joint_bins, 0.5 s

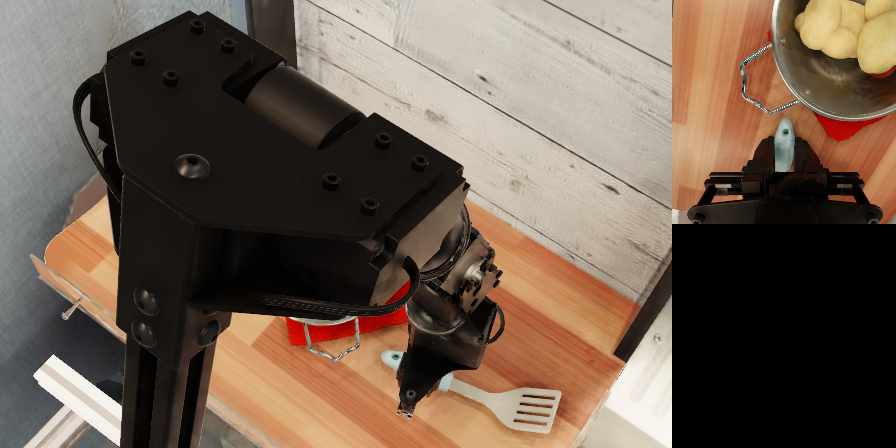R joints -2 19 46 2 24 69, 232 -9 13, 0 0 -100, 96 29 0, 17. Camera -7 -111 618, 42 31 -86, 59 -80 0

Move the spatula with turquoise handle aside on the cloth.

128 125 128 128 132 128 168
